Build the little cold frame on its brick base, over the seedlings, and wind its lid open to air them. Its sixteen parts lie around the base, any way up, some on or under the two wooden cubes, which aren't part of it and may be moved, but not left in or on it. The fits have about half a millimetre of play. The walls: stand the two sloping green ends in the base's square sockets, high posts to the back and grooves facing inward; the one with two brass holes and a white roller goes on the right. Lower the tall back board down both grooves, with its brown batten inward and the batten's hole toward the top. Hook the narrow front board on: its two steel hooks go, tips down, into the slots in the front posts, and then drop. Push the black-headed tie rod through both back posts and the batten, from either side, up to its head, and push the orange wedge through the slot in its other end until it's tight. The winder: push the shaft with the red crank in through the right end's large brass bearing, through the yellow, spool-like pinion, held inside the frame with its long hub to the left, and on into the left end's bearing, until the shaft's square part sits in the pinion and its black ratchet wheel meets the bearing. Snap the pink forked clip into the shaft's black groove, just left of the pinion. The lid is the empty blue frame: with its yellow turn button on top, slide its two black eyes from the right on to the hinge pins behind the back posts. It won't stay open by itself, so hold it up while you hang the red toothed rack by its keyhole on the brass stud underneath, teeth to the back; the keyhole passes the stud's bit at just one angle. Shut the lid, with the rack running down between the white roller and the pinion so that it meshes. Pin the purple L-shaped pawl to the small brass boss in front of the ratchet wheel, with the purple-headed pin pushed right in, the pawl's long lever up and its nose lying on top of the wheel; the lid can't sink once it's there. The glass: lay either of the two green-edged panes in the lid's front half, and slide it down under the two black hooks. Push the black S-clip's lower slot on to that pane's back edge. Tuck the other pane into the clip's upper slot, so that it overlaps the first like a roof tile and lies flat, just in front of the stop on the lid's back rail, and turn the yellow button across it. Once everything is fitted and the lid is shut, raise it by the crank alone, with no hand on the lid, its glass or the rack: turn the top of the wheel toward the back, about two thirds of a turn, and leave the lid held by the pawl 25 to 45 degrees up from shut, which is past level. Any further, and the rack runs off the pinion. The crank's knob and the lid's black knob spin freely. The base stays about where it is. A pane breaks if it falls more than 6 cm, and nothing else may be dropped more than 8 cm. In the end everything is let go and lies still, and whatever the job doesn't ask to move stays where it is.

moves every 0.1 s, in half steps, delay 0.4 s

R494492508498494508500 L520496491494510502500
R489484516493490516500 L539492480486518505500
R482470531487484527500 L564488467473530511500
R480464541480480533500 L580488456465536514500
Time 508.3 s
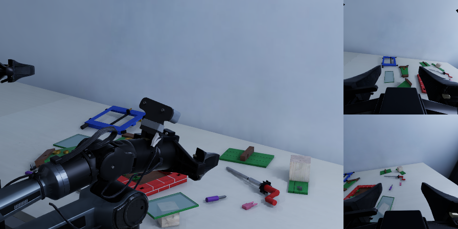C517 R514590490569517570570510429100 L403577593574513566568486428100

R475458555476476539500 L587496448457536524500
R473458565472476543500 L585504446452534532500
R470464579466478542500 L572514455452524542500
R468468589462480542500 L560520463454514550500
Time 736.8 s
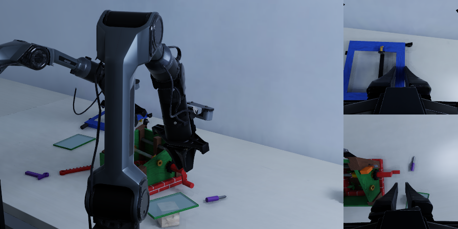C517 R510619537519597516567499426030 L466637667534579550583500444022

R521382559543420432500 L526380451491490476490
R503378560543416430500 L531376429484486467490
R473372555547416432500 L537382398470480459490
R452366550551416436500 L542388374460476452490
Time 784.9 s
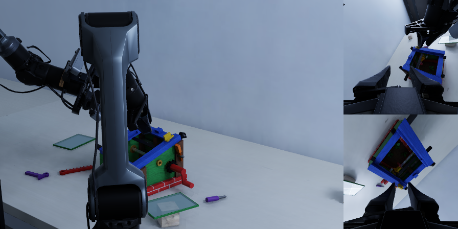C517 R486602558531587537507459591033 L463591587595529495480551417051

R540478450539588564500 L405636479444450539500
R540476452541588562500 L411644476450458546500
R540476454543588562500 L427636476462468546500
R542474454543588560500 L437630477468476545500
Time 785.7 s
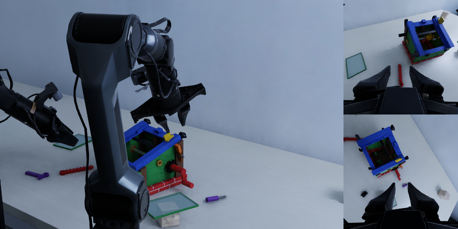C517 R503594538515582555594471518033 L435621579571564529537500407051

R514496493511524517500 L492512494496500506500
R508500496506514508500 L494508494
R506502500504508506500 L494506494
R504504500502506504500 L494506494
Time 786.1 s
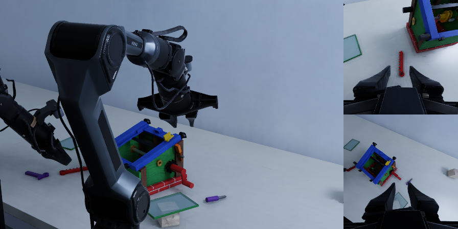C517 R509590532518574565598494480033 L431631578561574527542499409051

R504504500 L496506496
R504504500 L498502496
R504504500
R504502500
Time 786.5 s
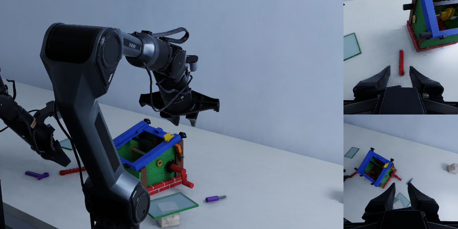C517 R509589531519573566596499473033 L430632578560575527542499409051

hold
hold
hold
hold
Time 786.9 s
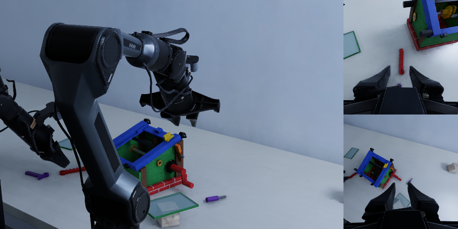C517 R510590531520573566596500472033 L430632577559576526542498409051

L506506504
L512512509502500498500
L521522513
L533528518
L535526520502498494500
L531520520502498494500
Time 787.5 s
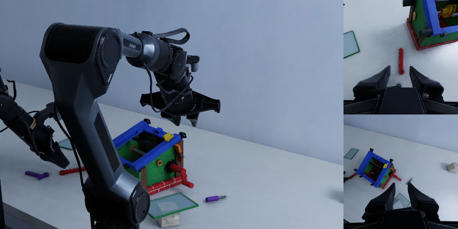C517 R510590531520572566596500471033 L430633577559577526542498409051

L521514515
L515508513
L512502511
L508498508
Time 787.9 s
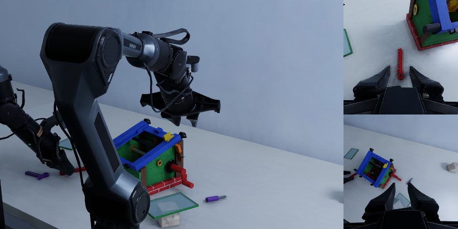C517 R510590531520573566596500471033 L433639578558577526541499409051

L506498506
L504498506
L504498506
L504498506
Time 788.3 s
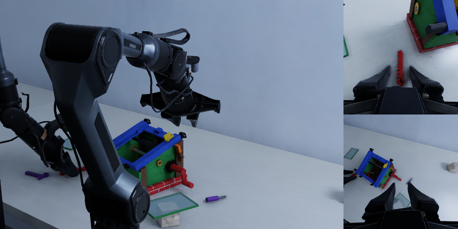C517 R510590531520573566596500471033 L435640579559577526541499409051

L502500504
hold
hold
hold
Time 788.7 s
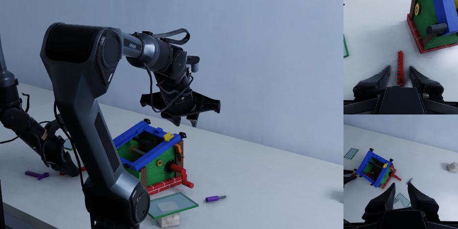C517 R510590531520573566596500471033 L436640580559576526542499409051

L500500500500500500460
L500500500500500500460
L500500500500500500464
L498500500500500500484
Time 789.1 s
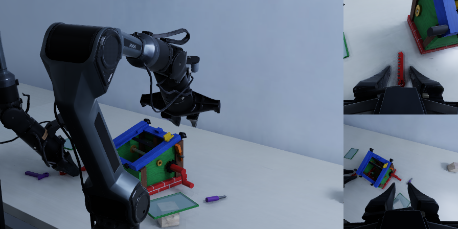C517 R510590531520573566596500471033 L436640580560576527542499409051

L498500500500500500487
L498500500500500500487
R506500500498494490511 L498494500500498500487
R514500501495490480511 L498486500
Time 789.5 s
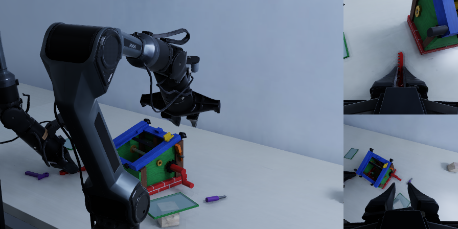C517 R510590531520573566596500471033 L436640580560575527542499409014

R532496504490478457506 L498470500
R546492508487466437500 L498456500
R547480524488452417500 L508432498500500494490
R544472538489442405500 L516414495501500486490
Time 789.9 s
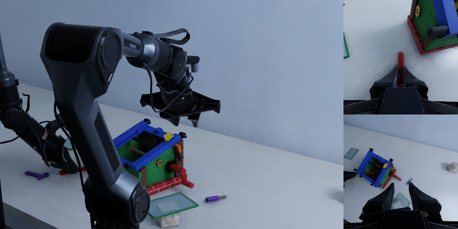C517 R510590531520573566596499471040 L436640580560575527542499409014

R523460563497432402500 L538394492503500472490
R500454580505426404500 L555384491504500460490
R469448597514422409500 L579380480502502450490
R447444604522422411500 L598376471501504442490
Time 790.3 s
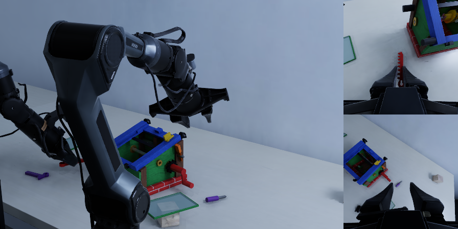C517 R517588533532568566594467489043 L437632580562574527542498409014

R427448595524422411500 L608374457497506436490
R416454582522424409500 L613372447493510434490
R405472560516426411500 L599388443491512441490
R396488541508424410500 L583404442490512449490
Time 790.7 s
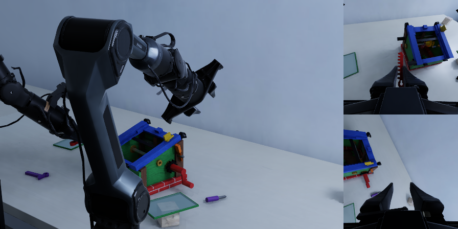C517 R518582544535551579569429516043 L444618579573562529542493409014

R385510521500420408500 L558430451492510462490
R380526506496418410500 L540446462493508472490
R384538494494424418500 L521468477497506484490
R393542487493428428500 L511482484498504492490
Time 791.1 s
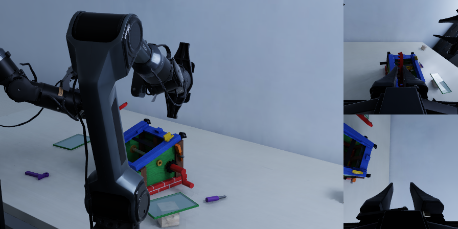C517 R505574559513526596511404525043 L464598572592532524532475409014

R417536484497444446500 L506490490
R439528485498458462500 L504492492
R462516490499476478500 L504492492
R478508495499486488500 L504492492
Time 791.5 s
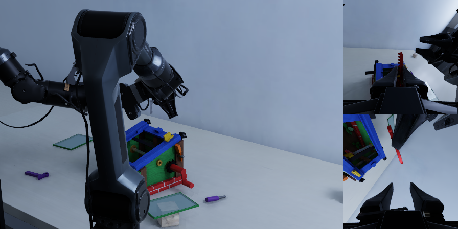C517 R488577561484528595456412519043 L470591567596519520525468409014

R486504497500492494500 L502492494
R490502500 L502494496
R492500500
R492500498
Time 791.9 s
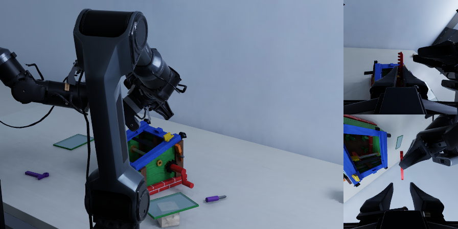C517 R480581559471534589437423509043 L470591566596519519525468409014

R492500498
R494500500
hold
hold
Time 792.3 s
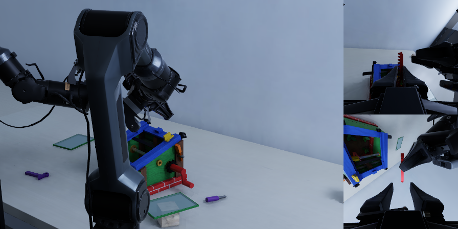C517 R479582559470535589436424508043 L471590566597518519524468408014

hold
hold
R498502508
R495506516
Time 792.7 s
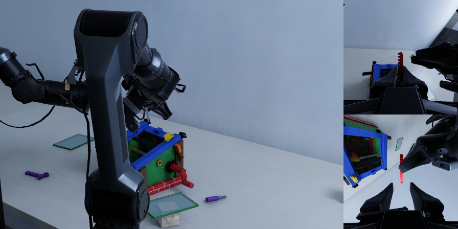C517 R478582559470535589435424507043 L471590566597518519524468408014

R490512532
R490514546
R494514546
R498512540498506502500
R503510528498506502500
R505508520498506502500
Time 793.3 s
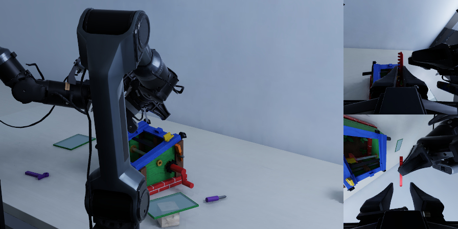C517 R476583561467535588434425506043 L471590566597518519524468408014

R507506512498506502500
R510504508498506500500
R510502504
R510502502
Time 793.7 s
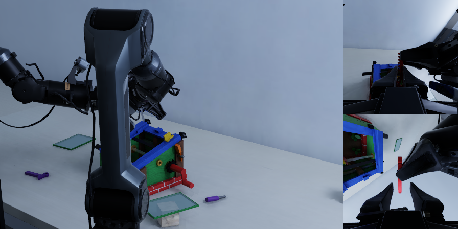C517 R474585567467535588435424505043 L471590566597518519524468408014

R510502502
R510502502
R508502502
R504502502
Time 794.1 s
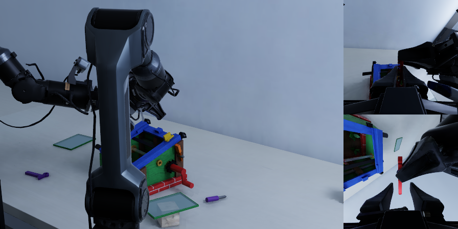C517 R474585568467535588435424506043 L471590566597518519524468408014

hold
hold
hold
R500500500500500500460
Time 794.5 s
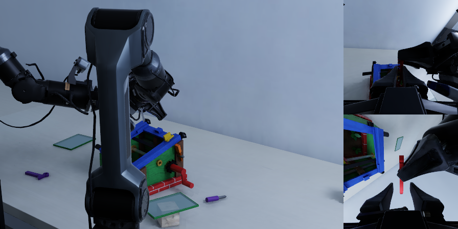C517 R475586568469535588435424507043 L471590566597518519524468408014

R500500500500500500460
R500500500500500500472
R500500500500500500492
R500500500500500500494
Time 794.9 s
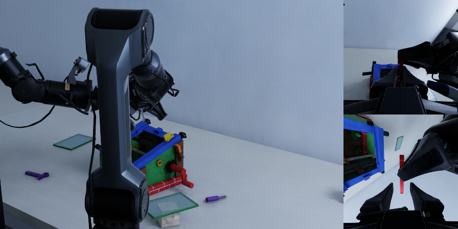C517 R475586569469535588435424508043 L471590566597518519524468408014

R500500500500500500494
R500500500500500500494 L500500500500500500514
L500500502500500500512
L498500500500500500509
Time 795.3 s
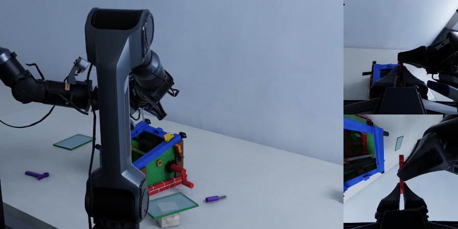C517 R475585569469535588435424508007 L471590566597518519524468408014

L494500500
L484500499
L474500497
L458504498496496504500
L446508501494494506500
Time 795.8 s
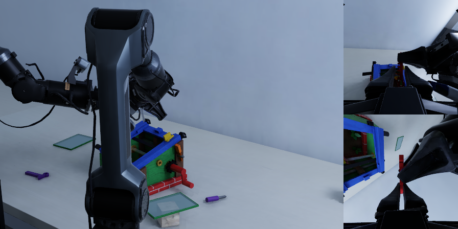C517 R475586569470535588435424508008 L471590566597518519524468408025

R496494500501502512493 L441524525481482511500
R490488500501506522493 L440540547469472519500
R482478497502514546493 L443564567447458523523
R474472497501518566493 L444580579433448527523
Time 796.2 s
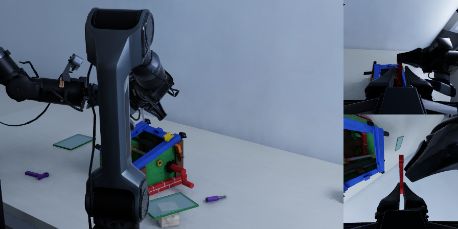C517 R475586569470535588435424508008 L467588565597516519524466409025

R474466493502526588493 L444592575419446528512
R476460491503532602493 L447594562409446528500
R489464487503538608493 L452594534403456527500
R503468486505540610493 L455594512398464529500
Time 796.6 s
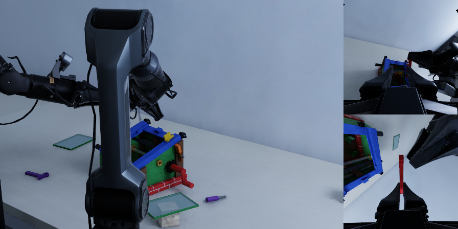C517 R474584569470532590446417511008 L458591572592526531540453421042

R519478481505544610493 L460590490394474529500
R529484477505546608493 L465584472393480527500
R544496468505550606493 L478570461391478521500
R554506463507552604493 L486552455393474513500
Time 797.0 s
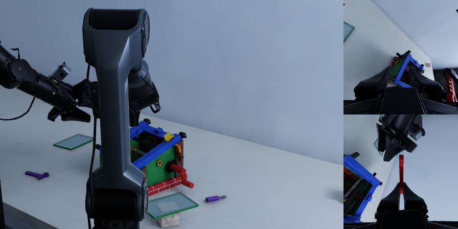C517 R471581569475518595498402518008 L450605582575555537566433466049

R567522449507558600493 L502528458404472503500
R575532442509564597493 L514512463412470496500
R584546426510570591493 L517502471434476495500
R590554412510576587493 L515498477450482494500
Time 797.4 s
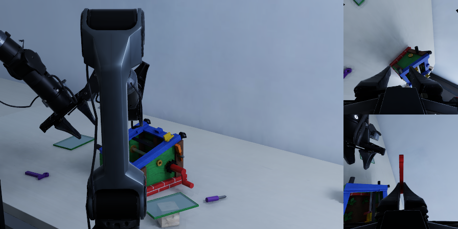C517 R475581565495509599557419511008 L445615579564576510575435516049

R593564396510580577493 L509500482468492496500
R594572384509582568493 L503504488480496499500
R586568384507576554493 L498506490488500501500
R575564387506570542493 L498508490490502502500
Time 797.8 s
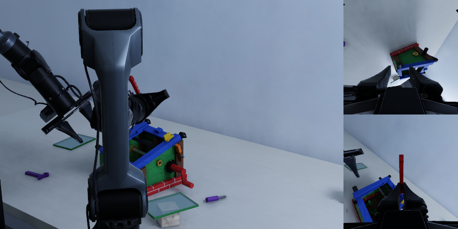C517 R487589556526513596589459481008 L447615575566575490567448553049

R554548414503552526493 L498508490492502502500
R541534434501538514493 L496508490492502502500
R524518461500520504493 L498506490492502502500
R513506479500510498493 L498504494
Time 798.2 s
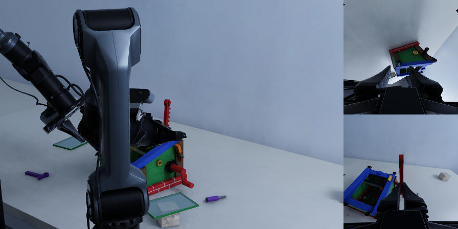C517 R500600538558527577581494442008 L448615574567573487565451558049

R508500490 L498502496
R506496494
R506496494
R506496494
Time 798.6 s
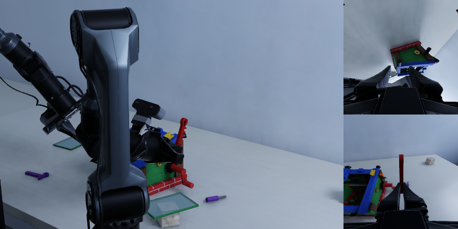C517 R505606529569533565568502427008 L448615574567573484565453559049

R506496496
R504498496
hold
hold
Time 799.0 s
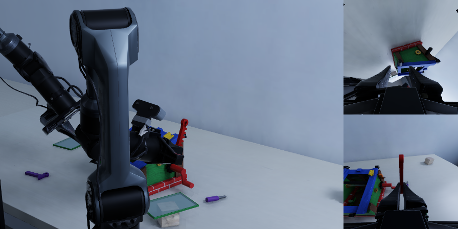C517 R505606529570533564567502426008 L448616573567573483566454560049

hold
hold
hold
L506508498
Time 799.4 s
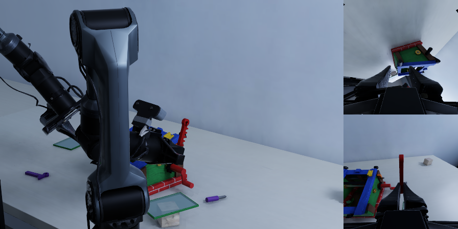C517 R506606528571532563567501425008 L448616573567573483566454560049

L512514495
L522524493
L530532493
L530532495
L526530497506498498500
L520520499506498498500
L516516501
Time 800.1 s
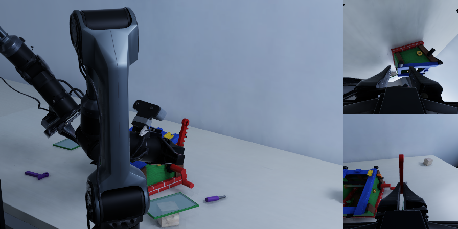C517 R506606528571532563567501425008 L449617572566573482566455561049

L508510500
L504506502
L502504502
L502504502
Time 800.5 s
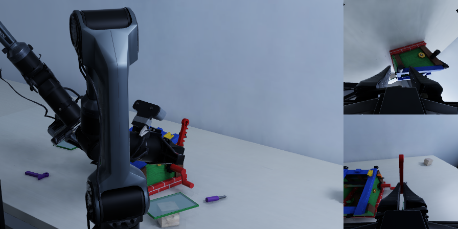C517 R506606528571532564567501426008 L454622571567572483565454561049

L502504502
L502504502
hold
hold
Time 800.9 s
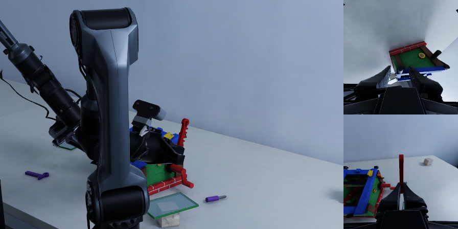C517 R506606528571532564567501426008 L454623571567572483565454561049

L500500500500500500460
L500500500500500500460
L500500500500500500466
L500500500500500500486
